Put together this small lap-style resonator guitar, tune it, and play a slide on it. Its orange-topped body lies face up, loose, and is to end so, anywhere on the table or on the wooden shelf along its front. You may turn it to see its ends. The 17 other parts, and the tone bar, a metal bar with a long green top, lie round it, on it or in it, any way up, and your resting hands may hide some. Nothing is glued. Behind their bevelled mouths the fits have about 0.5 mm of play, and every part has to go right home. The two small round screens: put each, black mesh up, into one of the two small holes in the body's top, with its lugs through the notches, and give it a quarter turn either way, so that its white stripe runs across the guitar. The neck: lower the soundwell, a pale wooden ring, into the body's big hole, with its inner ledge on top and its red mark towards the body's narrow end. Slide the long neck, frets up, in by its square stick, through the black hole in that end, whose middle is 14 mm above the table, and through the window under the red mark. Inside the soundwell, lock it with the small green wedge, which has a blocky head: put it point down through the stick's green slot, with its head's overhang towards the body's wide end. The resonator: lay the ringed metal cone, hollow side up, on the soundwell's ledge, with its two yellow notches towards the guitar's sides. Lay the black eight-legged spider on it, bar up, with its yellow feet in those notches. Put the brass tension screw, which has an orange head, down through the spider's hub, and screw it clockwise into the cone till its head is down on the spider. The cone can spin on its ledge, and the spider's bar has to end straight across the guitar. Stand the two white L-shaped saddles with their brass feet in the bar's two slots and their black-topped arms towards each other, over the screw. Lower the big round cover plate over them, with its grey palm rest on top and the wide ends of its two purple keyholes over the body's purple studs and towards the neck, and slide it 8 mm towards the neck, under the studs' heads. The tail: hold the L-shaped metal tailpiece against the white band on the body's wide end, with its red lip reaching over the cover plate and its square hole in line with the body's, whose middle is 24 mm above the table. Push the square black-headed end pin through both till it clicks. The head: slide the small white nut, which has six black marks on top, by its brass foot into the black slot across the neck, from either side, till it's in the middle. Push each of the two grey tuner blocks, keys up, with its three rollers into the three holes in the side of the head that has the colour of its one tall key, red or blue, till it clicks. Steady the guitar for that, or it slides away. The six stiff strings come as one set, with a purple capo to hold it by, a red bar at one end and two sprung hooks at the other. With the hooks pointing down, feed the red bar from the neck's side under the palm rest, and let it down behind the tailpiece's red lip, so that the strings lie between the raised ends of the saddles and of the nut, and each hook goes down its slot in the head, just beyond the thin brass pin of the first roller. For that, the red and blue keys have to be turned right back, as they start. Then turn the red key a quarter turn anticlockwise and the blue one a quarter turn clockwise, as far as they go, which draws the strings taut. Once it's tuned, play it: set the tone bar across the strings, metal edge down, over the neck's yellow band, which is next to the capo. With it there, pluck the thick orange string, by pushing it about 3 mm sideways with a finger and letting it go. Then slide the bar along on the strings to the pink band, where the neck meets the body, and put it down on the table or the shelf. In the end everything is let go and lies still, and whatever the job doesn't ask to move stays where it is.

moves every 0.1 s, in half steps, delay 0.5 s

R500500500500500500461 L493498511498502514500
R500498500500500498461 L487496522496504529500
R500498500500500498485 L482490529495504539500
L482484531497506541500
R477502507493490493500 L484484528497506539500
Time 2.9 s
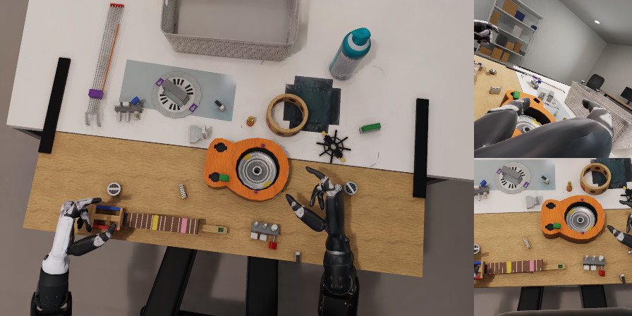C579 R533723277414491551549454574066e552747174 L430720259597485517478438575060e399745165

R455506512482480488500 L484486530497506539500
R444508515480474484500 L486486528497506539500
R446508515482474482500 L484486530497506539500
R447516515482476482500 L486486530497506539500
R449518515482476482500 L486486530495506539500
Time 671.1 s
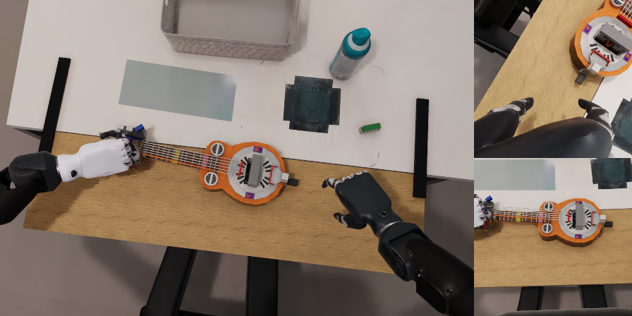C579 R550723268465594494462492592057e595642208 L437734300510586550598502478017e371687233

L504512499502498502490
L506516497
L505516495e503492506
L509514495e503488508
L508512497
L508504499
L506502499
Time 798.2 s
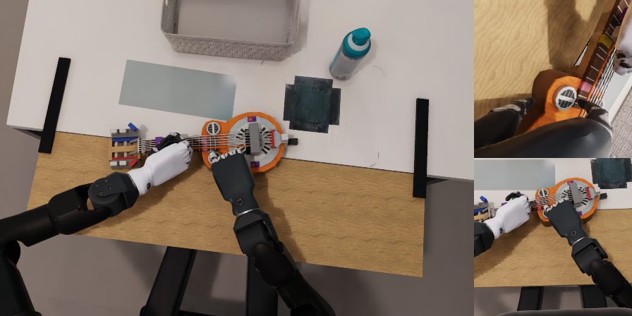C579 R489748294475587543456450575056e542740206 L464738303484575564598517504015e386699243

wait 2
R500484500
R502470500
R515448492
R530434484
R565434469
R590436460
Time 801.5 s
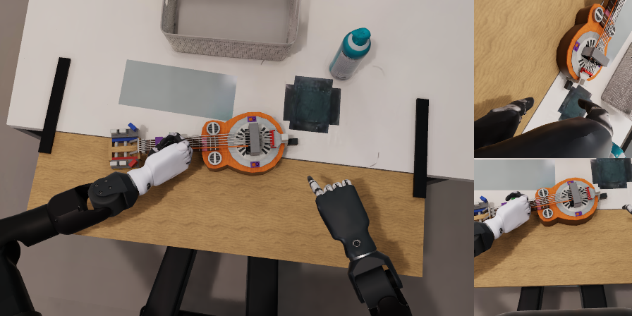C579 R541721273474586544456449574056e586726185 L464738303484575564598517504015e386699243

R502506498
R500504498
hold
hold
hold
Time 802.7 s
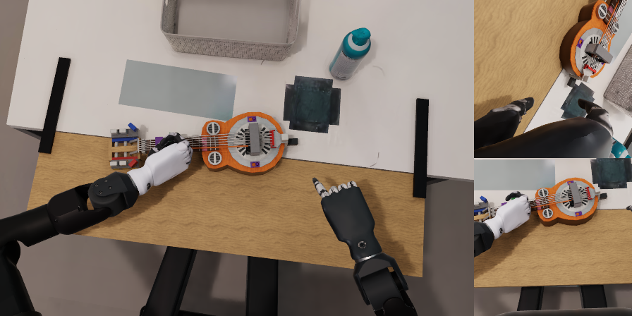C579 R544721272474586543456450574056e589723184 L464738303484575564598517504015e386699243

L500502500
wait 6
L500502500
L500506500
L500510500
L498510500
L506510499
L514508498
L522508497
L526508497
L524508497
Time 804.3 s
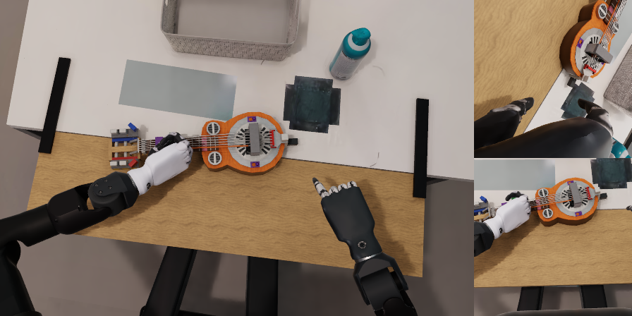C579 R544721272474586543456450574056e589723184 L464738303485575565599516504014e386699243

L524508497
L524508497
L524510497
L524510497
L524508497
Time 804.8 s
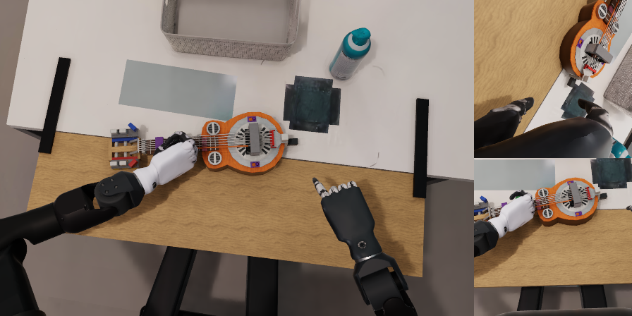C579 R544721272474586543456450574056e589723184 L467738304485575565599516504014e389700244

L524510495
L524510495
L524510497
L524510497
L522508495
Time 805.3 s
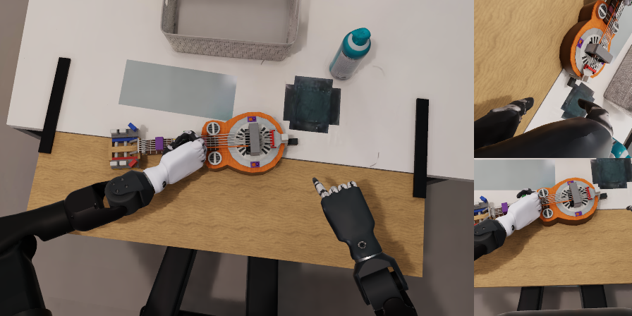C579 R544721272474586543456450574056e589723184 L472738304485575565599515505014e393701246

L520508495
L516508496
L516508496
L516508496
L516508496
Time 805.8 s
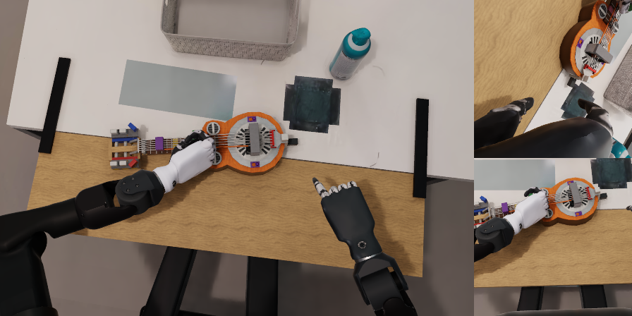C579 R544721272474586543456450574057e589723184 L477738304486575565599515505014e397702248

L510510497
L504510497
L499510496
L499510496
L499510496
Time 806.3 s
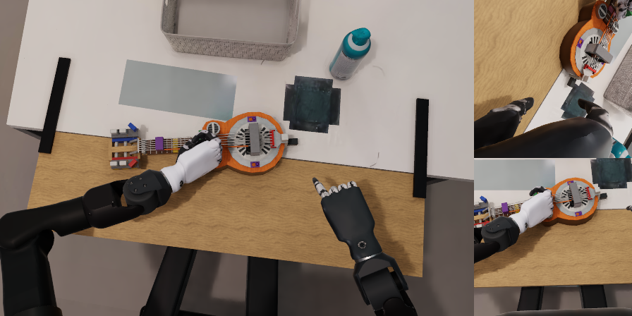C579 R544721272474586543456450574057e589723184 L481738304485575565599515504014e400703249

L499510496
L500500500500500500490
hold
hold
hold
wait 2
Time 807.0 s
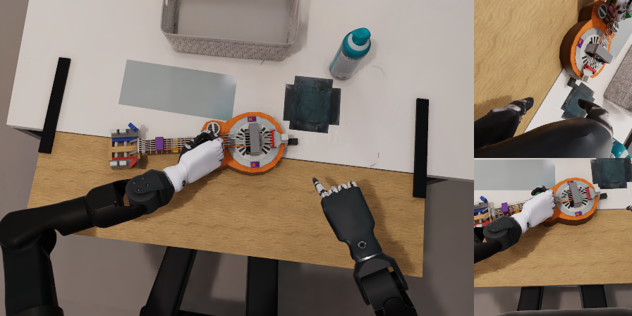C579 R544721272474586543456450574057e589723184 L482738305486574565599515504014e400703250

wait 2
L490480487
L479460475
L464466458
L453478452
L453488450
L451496448500500500490
L451496446
L453494452
L456508453
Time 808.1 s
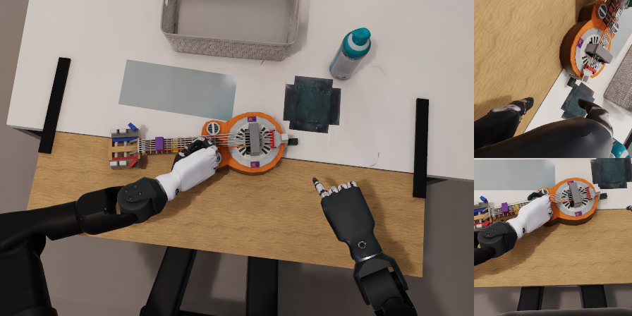C579 R544721272474586543456450574057e589723184 L478736298485575564598517503014e395701248

L456522453
L460530455
L472540467
L483542480
L490540487
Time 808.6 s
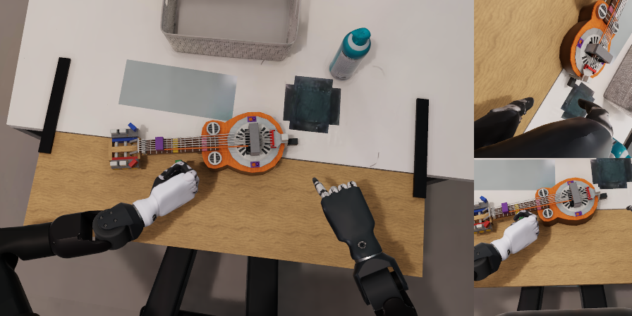C579 R544721272474586543456450574057e589723184 L467736285484575564598518503014e384701240

L491532491
L496518497
L500512500
L503508504
L505506505
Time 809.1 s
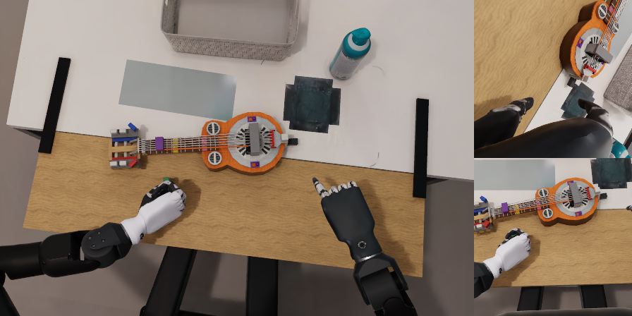C579 R544721272474586543456450574057e589723184 L459746277484575564598519503014e377705232

L503506506
L503506506
L503506504
L504504503
L505498505
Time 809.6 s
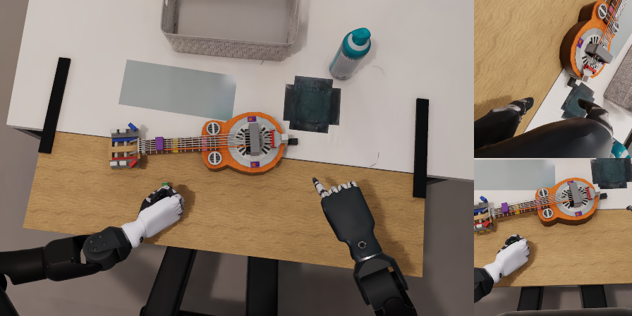C579 R544721272474586543456450574057e589723184 L458753276483576563598519503014e377709229

L505492505
L505488507
L503488506
L503488506
L503488508
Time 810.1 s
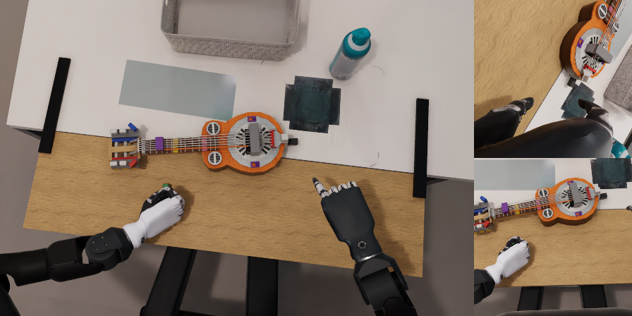C579 R544721272474586543456450574057e589723184 L458756275483576563598519503014e377710228

L503490506
L503494504
L500496502
hold
hold
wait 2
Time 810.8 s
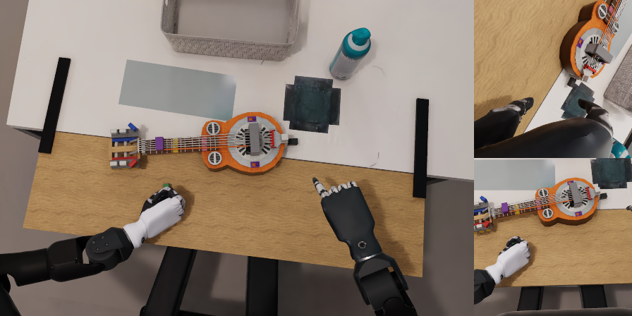C579 R544721272474586543456450574057e589723184 L458756275484576563598518504014e378711228

L500502500
L500506500
L500508500
L500510500
L502510498
L502510498
L502508498
L500506498
L500504498
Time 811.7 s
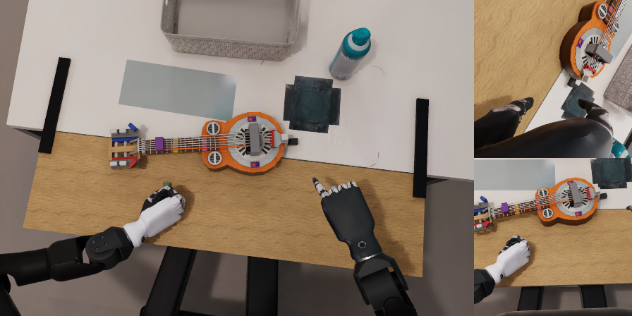C579 R544721272474586543456450574057e589723184 L458756276484575564598517504014e378711228

L500504498
L500504498
L500504498
L500504498
L500504498
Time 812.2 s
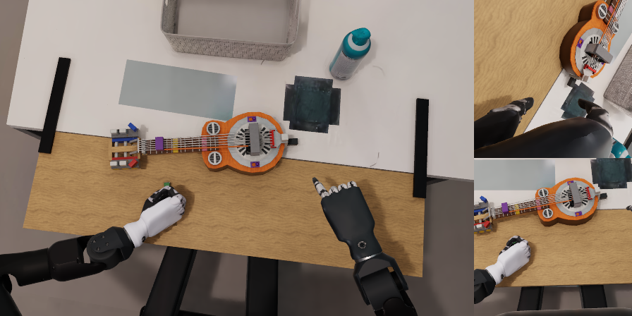C579 R544721272474586543456450574057e589723184 L458757276485575564598517504014e378711228

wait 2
L500500500498500500520
L500498502498500500520
L500490500498500502513
L500482498
L503460494
L503446492
L481436494504496497500
L460432499504492497500e461464483
L443436499502488500500
L441436500502488502500
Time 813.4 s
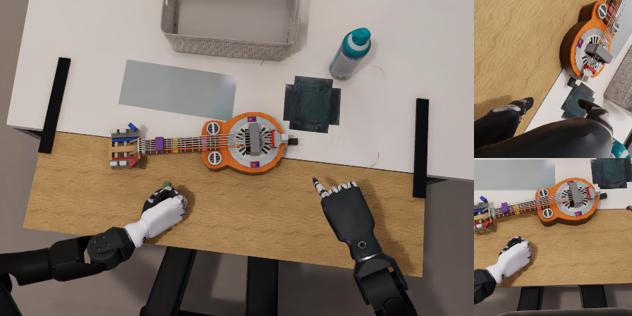C579 R544721272474586543456450574057e589723184 L459756275484576563598518504025e378711228

L431438497502486502500
L419436497502484502500
L411434498502482502500
L411436498502480502500
L411436498504480501500
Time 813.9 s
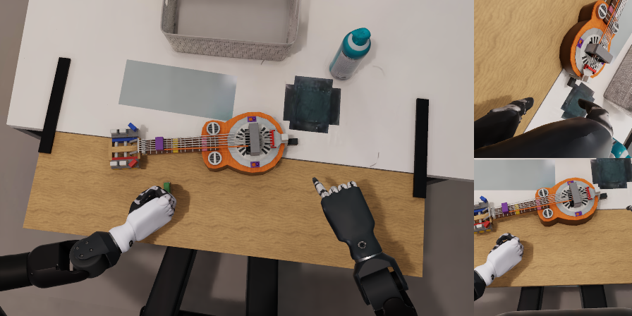C579 R544721272474586543456450574057e589723184 L452742274481576562598517509025e371703226

L413434495504482499500
L443456497502488502500
L474478499502494502500e489484477
L498494500e497506492
hold
